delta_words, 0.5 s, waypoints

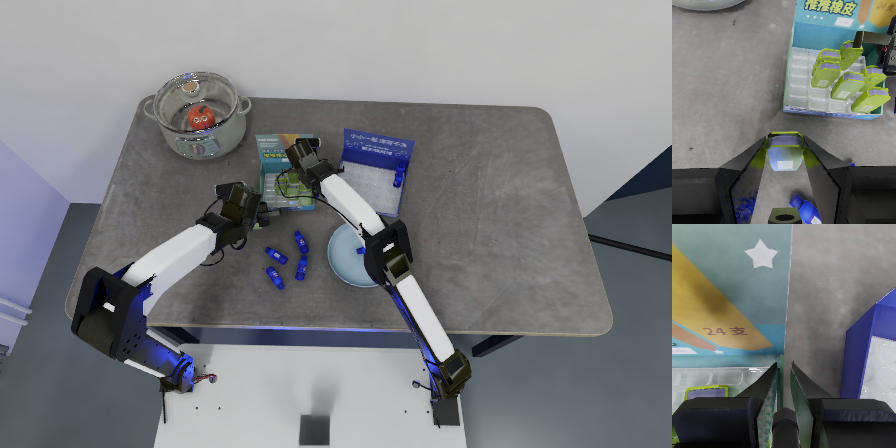R -44 927 675, 0 74 67, 100 -1 1, 10. L -196 872 494, 0 78 63, 99 -10 12, 31. Camera 981, 2 88 47, 100 -2 0

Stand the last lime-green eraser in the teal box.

R left 1 near 1 tipleft 1 close 10 L right 19 up 4 away 42 tipaway 17 cw 3 tipleft 6 close 13
